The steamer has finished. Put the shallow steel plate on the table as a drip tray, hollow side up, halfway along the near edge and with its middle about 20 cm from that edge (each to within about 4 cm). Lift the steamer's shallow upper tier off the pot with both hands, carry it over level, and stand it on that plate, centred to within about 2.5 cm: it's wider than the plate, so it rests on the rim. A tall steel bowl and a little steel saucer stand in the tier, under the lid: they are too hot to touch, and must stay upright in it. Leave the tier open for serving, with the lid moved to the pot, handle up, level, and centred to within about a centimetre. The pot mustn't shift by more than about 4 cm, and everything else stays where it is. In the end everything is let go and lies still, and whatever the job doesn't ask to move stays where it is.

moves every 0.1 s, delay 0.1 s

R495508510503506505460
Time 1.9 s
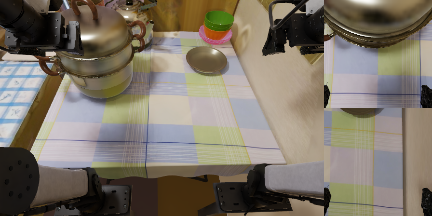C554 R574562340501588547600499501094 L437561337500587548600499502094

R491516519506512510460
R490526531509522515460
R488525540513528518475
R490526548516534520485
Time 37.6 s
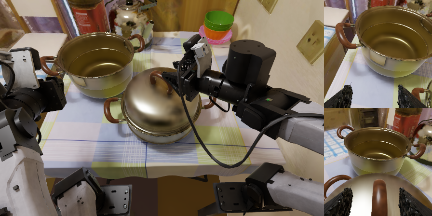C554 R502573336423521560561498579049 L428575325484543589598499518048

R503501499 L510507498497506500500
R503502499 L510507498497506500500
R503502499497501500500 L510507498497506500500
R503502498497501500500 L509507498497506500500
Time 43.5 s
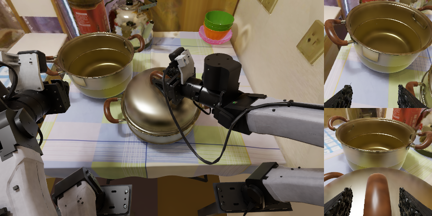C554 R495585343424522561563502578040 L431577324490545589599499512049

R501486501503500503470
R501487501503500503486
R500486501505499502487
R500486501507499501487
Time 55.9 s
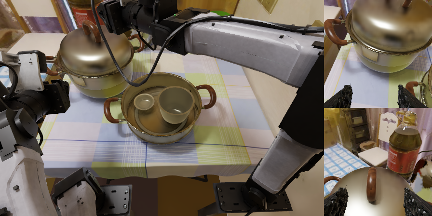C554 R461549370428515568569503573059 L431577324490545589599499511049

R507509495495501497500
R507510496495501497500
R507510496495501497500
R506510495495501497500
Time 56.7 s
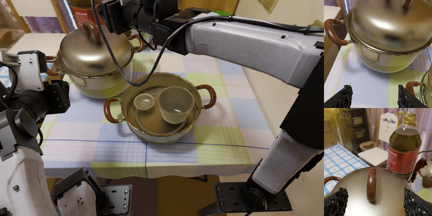C554 R461549370428515568569503573059 L431577324490545589599499511049

R506510496495501497500
R506510495495501497500
R506510495495501497500
R506510495495501497500
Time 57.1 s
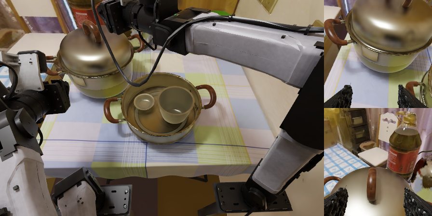C554 R461549370428515568569503573059 L431577324490545589599499511049

R507510496495501497500
done
